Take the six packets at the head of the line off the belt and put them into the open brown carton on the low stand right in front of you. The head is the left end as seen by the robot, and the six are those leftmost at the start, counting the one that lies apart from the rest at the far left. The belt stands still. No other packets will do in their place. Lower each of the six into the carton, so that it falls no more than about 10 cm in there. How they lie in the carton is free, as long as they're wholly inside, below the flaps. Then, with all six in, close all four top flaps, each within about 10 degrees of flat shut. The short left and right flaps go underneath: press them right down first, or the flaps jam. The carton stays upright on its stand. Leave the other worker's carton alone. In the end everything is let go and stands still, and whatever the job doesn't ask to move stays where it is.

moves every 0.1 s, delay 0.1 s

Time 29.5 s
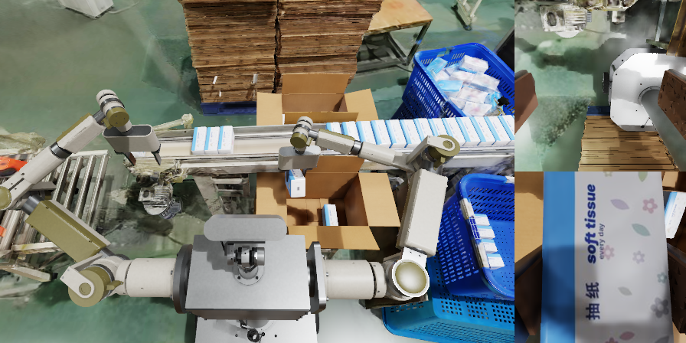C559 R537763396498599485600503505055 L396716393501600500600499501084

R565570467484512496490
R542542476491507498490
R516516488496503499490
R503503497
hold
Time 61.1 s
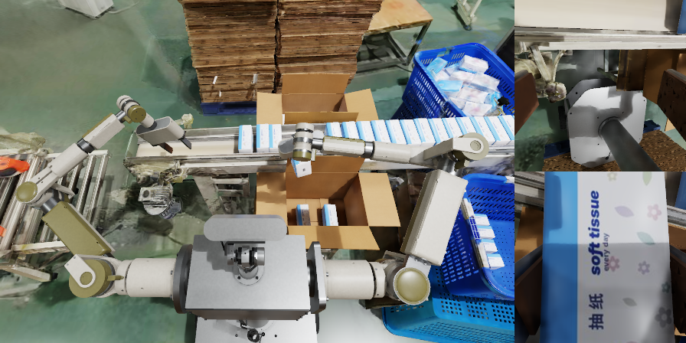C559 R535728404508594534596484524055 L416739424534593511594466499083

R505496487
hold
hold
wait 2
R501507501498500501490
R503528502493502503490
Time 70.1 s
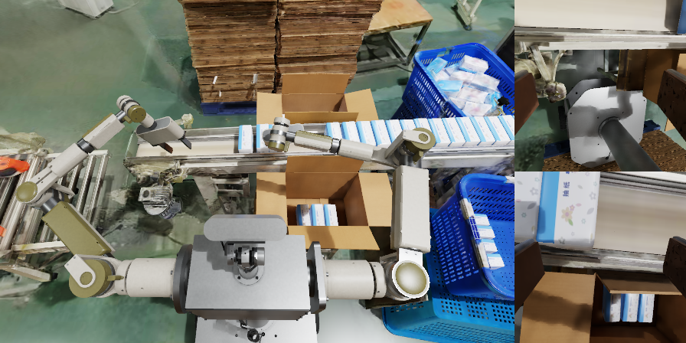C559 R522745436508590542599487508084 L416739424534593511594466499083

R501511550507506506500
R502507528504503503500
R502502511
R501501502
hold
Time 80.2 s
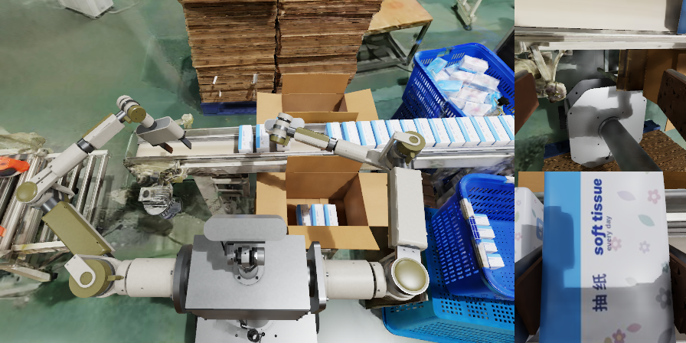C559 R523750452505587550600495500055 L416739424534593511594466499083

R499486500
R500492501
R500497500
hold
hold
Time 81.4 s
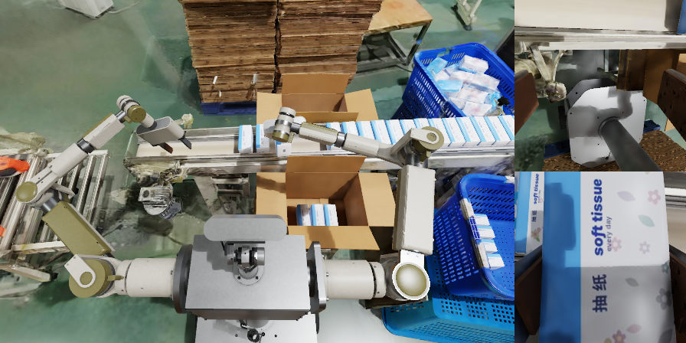C559 R520736432500592539599494512055 L416739424534593511594466499083

R509474434492490495490
R510483446493492495490
R507490467496495497490
R503495489
R501499499
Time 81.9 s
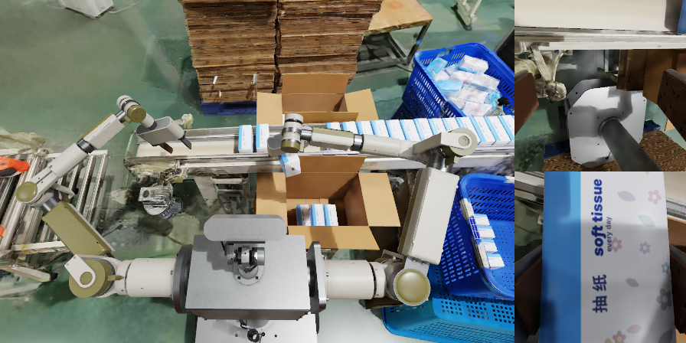C559 R523726405502596528596491527055 L416739424534593511594466499083

hold
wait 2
R505511497497500501490
R518540490489502502490
R532572478480504503490
R540592464475505503490
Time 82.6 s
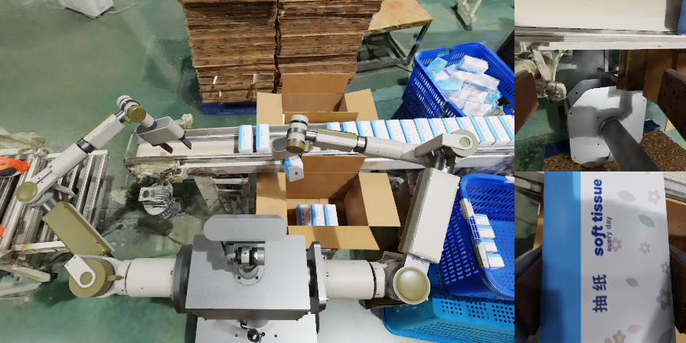C559 R528737402500598517596495526055 L416739424534593511594466499083

R542593453474506503490
R536577451477505503490
R524549465485504501490
R510520486494502500490
R502504497
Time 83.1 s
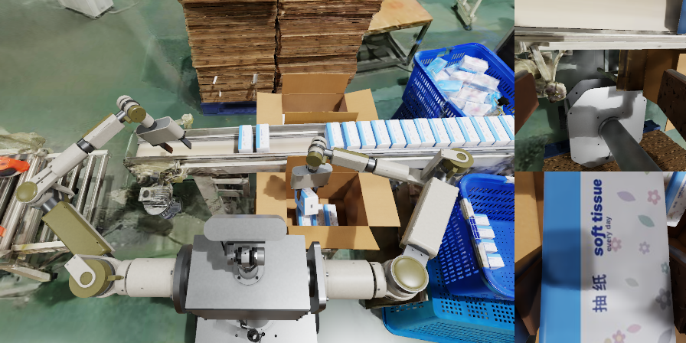C559 R544774382496598481598508518055 L416739424534593511594466499083

hold
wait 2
R503506504500501501490
R513522514502504501490
R528541523505508501490
R544557526506510501490
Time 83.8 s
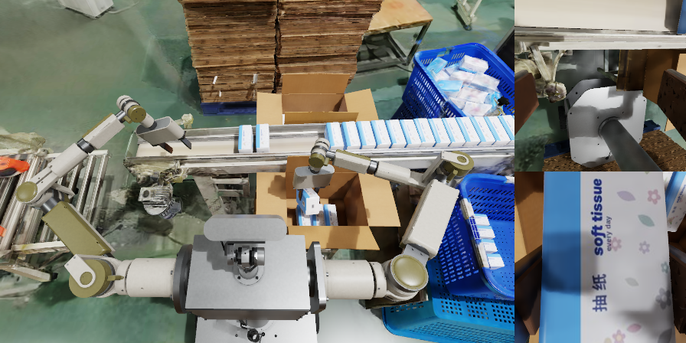C559 R548780387494599484599509514055 L416739424534593511594466499083

R559567524507510499490
R569569517507509496490
R570563507506507494490
R559549499504504494490
R538530496502502496490
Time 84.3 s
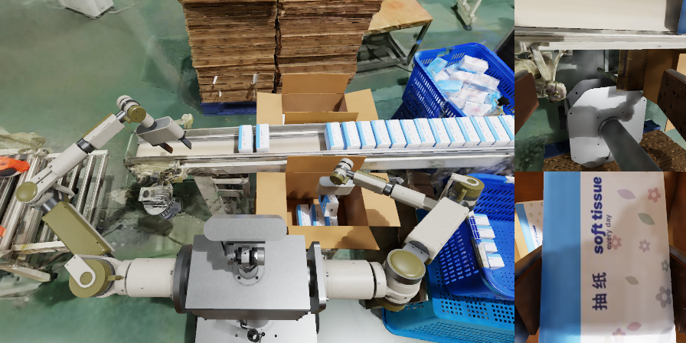C559 R580813396498600499600502501055 L416739424534593511594466499083

R514512496
R503502498
hold
hold
hold
R500500500500500500529
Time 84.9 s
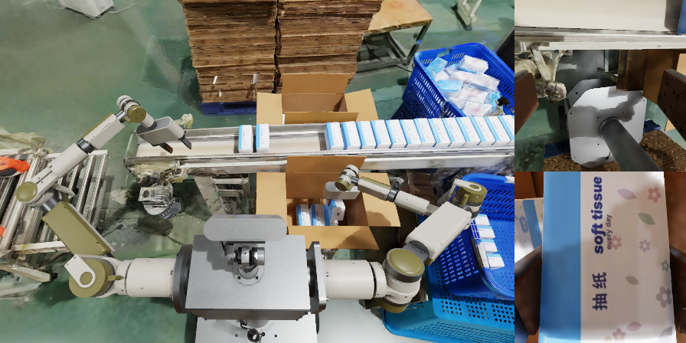C559 R586818395500600500600500499055 L416739424534593511594466499083

R500500500500500500529
R500500500500500500513
hold
hold
hold
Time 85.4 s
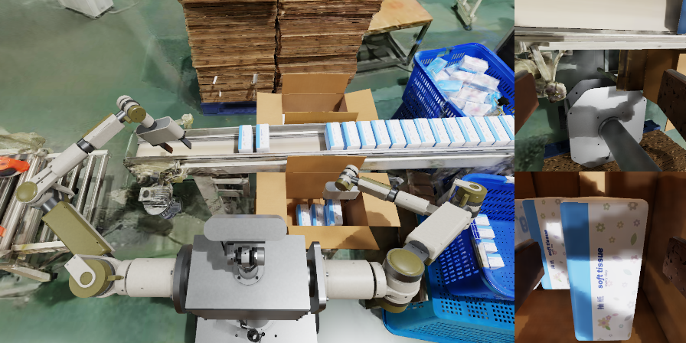C559 R586818395500600500600500499084 L416739424534593511594466499083

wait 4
R490494503500499501500
R463476509502495503500
R432451514504489504500
R409429511505484504500
R399415500507480502500
R400408486509477499500
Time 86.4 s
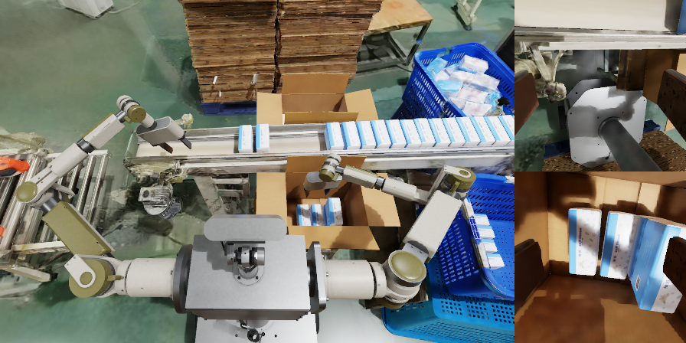C559 R556794399495600505598505518084 L416739424534593511594466499083

R414412470510476495500
R432422460511476491500
R451437457512478489500
R467452459511481488500
R482468469509486490500
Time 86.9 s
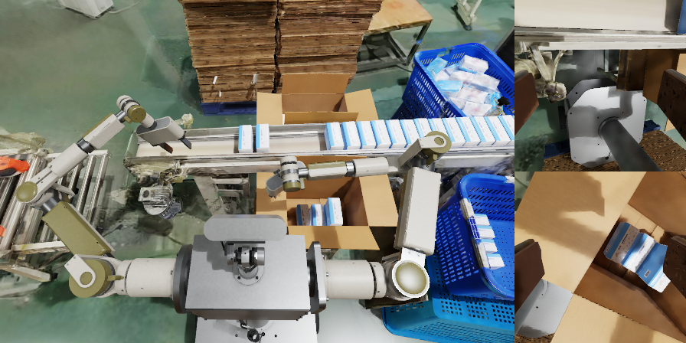C559 R519755381504598521582485555084 L416739424534593511594466499083

R491482481506492494500
R497493493503497498500
hold
hold
hold
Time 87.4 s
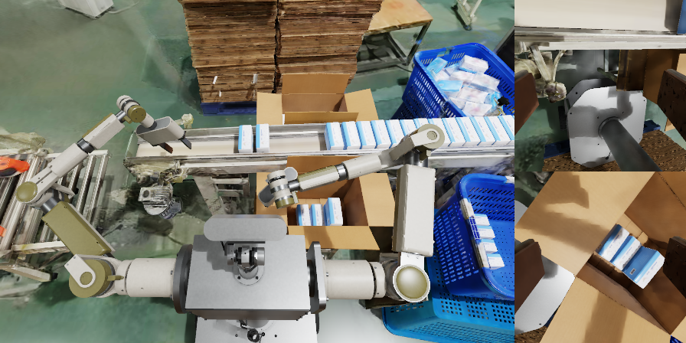C559 R515748374508595529574475562084 L416739424534593511594466499083

hold
R496499505500502501500
R487498519501505503500
R478497537502509507500
R472497554503512510500
R471497568505515511500
R476498579506518511500
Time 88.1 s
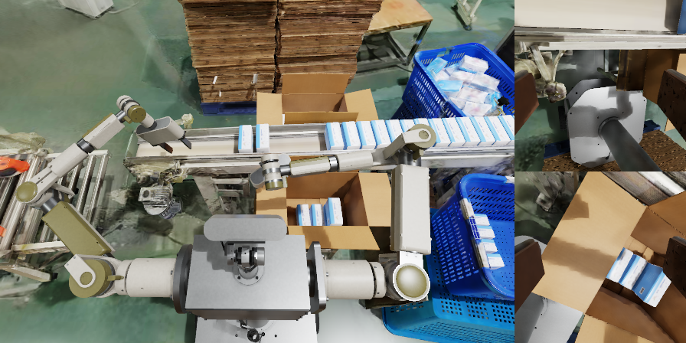C559 R506746394502594533586482548084 L416739424534593511594466499083

R484501585507519510500
R494504585507519508500
R504505581507519507500
R511508570506517505500
R515509558505514503500
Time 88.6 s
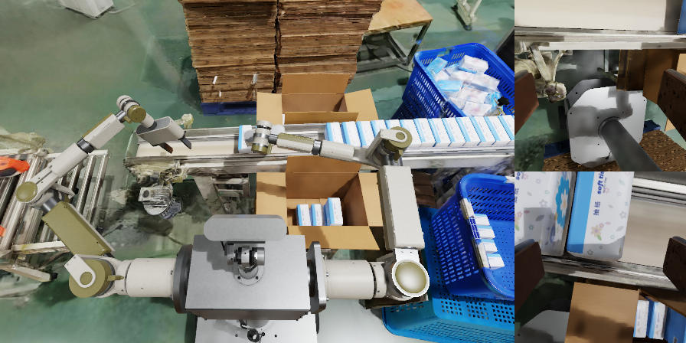C559 R502747439501589545599492513084 L416739424534593511594466499083

R514508543504510502500
R509505523503506501500
R504503508
hold
hold
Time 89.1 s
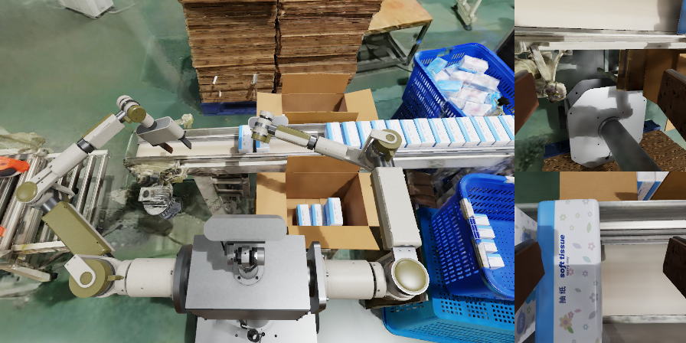C559 R507749454505586550600494500084 L416739424534593511594466499083

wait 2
R494502500
R489504499
R487506498
R487506498
R490504498
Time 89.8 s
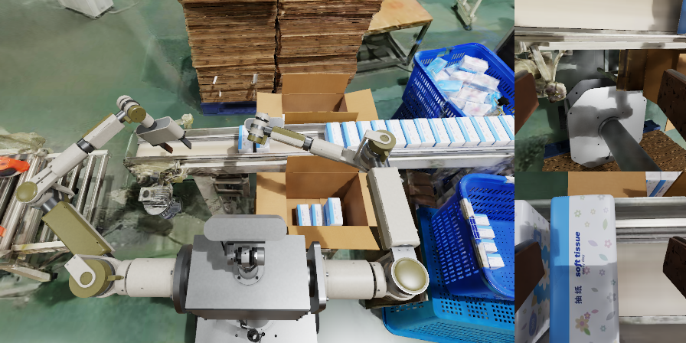C559 R503751454505586550600494500084 L416739424534593511594466499083

R495508499
R499513499
R501515499
R501514500
R501514500
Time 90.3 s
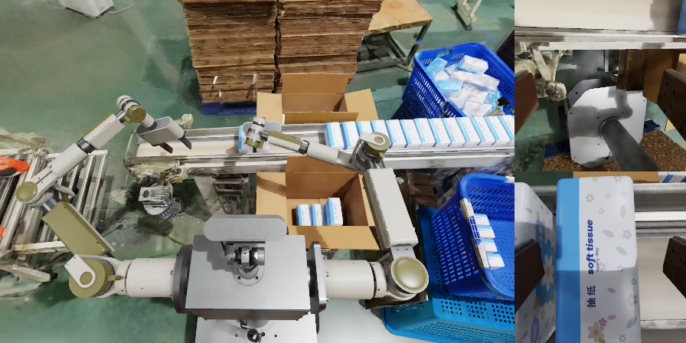C559 R501757454505586550600494500084 L416739424534593511594466499083

R501515499
R501515499
R501514500
R500508500
R500502500499500500460
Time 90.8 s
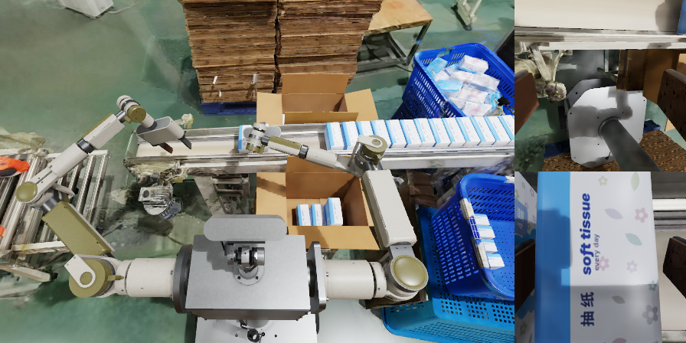C559 R501764453505586550600494500084 L416739424534593511594466499083

R500500500500500500460
R500500500500500500480
R500500500500500500487
R500500500500500499487
R501500500500500499487
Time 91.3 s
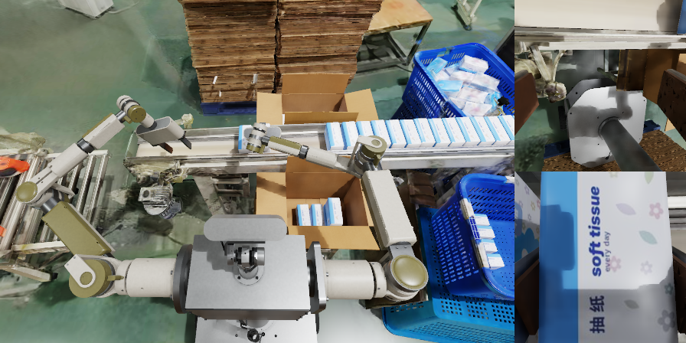C559 R502764454505587550600495499055 L416739424534593511594466499083

R499494500
R500488500
R499485500
R499486501
R500486501
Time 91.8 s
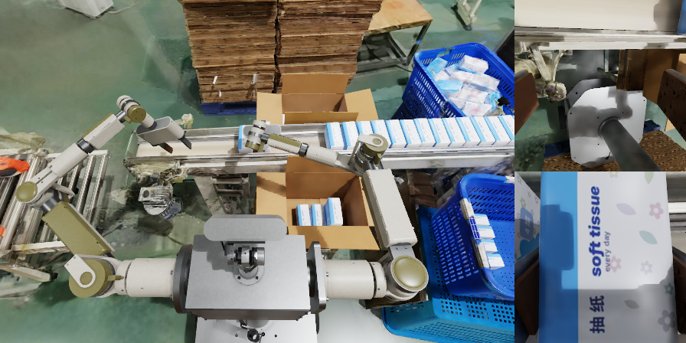C559 R501759453505587550600494500055 L416739424534593511594466499083

R500486500
R499486500
R499486500
R499485500
R500485501
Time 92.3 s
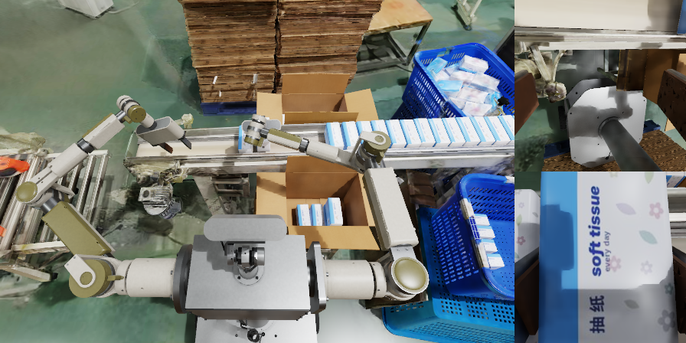C559 R501753453505587550600494499055 L416739424534593511594466499083

R500485501
R499486500
R499492500
hold
hold
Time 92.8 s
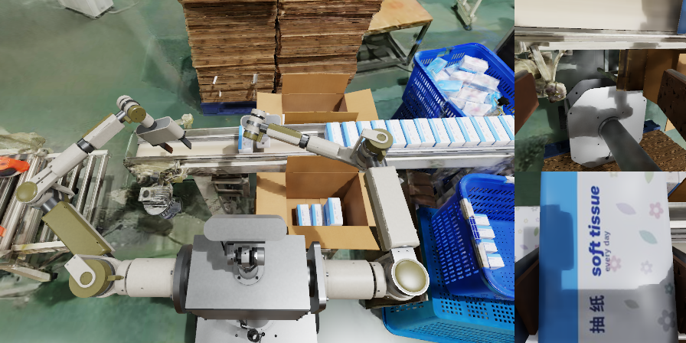C559 R501747454505587550600494499055 L416739424534593511594466499083

hold
R502499496499500500490
R508495487497499500490
R517488475494499499490
R525483463491499497490
R532479451489498496490
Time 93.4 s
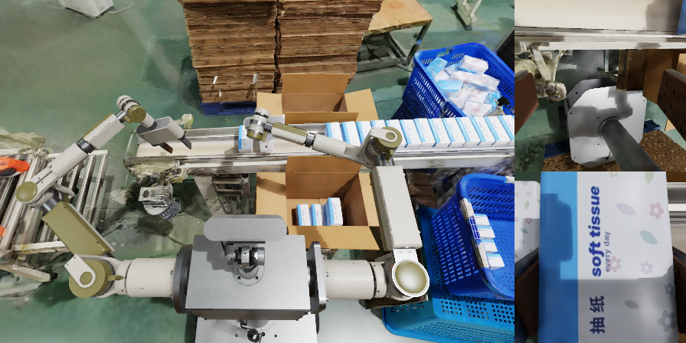C559 R505744445506590543600493502055 L416739424534593511594466499083

R540476440488496495490
R548474432487496493490
R556473424486495491490
R560474421486495490490
R561477422487494489490
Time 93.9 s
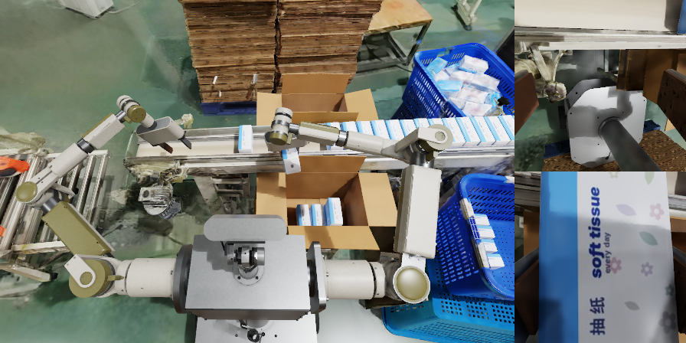C559 R529732407516597519597482513055 L416739424534593511594466499083

R559480425488494489490
R556482434491495489490
R549485445493496491490
R537490459494497493490
R521494477496499496490
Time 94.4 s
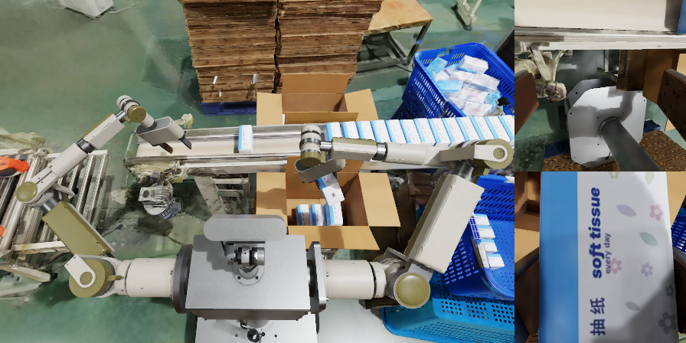C559 R558723371533594502590468528055 L416739424534593511594466499083

R507498493
hold
hold
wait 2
R498504503
R493515511500501504490
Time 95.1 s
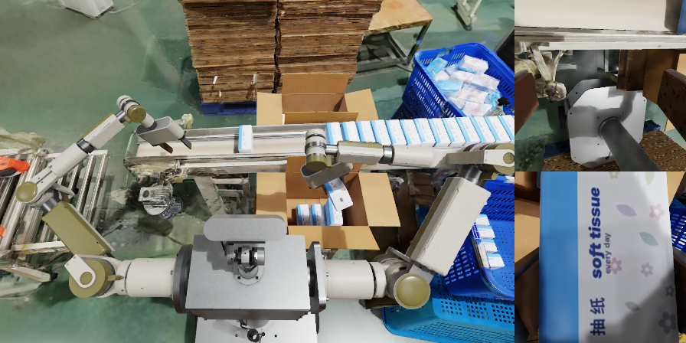C559 R561722367535594500590466529055 L416739424534593511594466499083

R486530520500503508490
R482544528499505510490
R479557534499507511490
R480570536499508512490
R483581535499508512490
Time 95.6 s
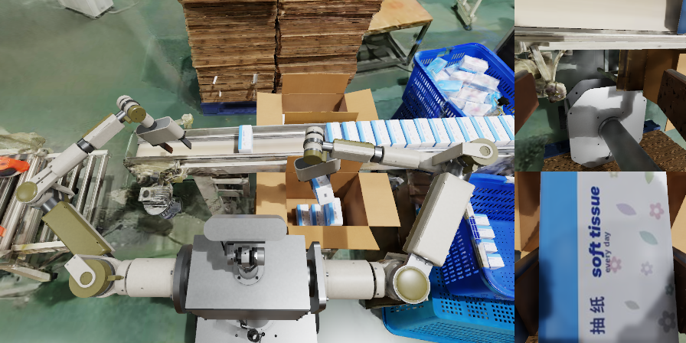C559 R551747384516599499597484518055 L416739424534593511594466499083

R488588532499509510490
R494593524499509508490
R500595516500508506490
R505592506500506504490
R508584498499505503490
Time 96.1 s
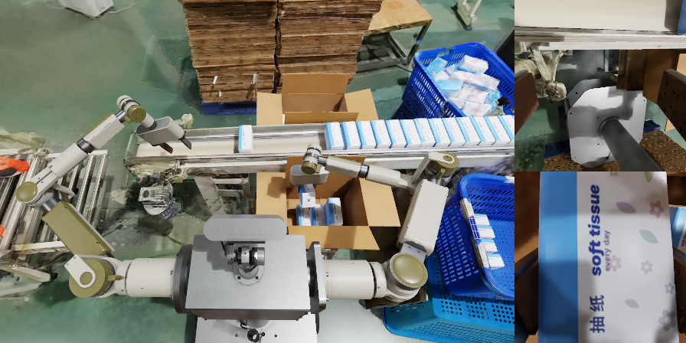C559 R548795398501600500600499504055 L416739424534593511594466499083

R509571493499504502490
R508553492
R505531493500501500490
R502512495
R501503498
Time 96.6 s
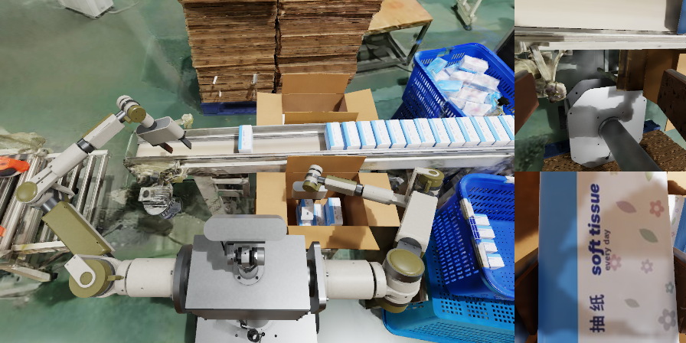C559 R551818396500600500600500500055 L416739424534593511594466499083

hold
hold
hold
R500500500500500500529
R500500500500500500529
R500500500500500500513
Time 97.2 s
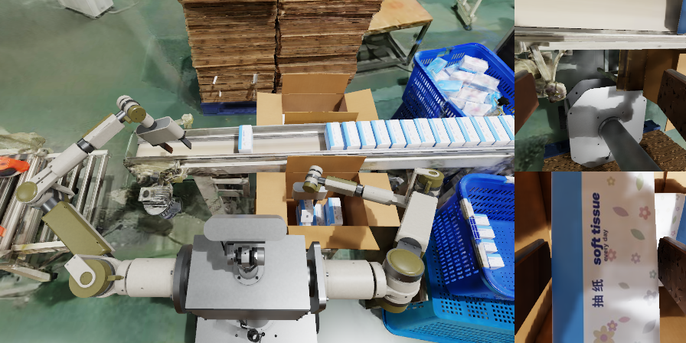C559 R551818395500600500600500500077 L416739424534593511594466499083

hold
hold
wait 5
R499493502
R496473507502498499500
R495447513504495497500
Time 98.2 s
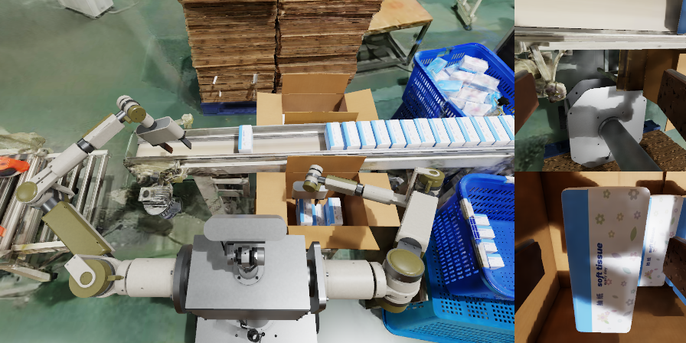C559 R551815396500600500600500500084 L416739424534593511594466499083

R494426515506493495500
R496411515509492494500
R500403508510491492500
R505403501511491489500
R510407495512491488500
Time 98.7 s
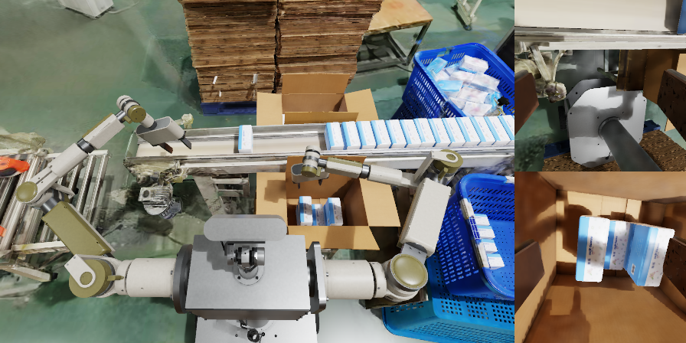C559 R551773400512598513598486513084 L416739424534593511594466499083

R513417491511492488500
R514431489510494489500
R513447490508496491500
R508469494505498494500
R502489498502499498500
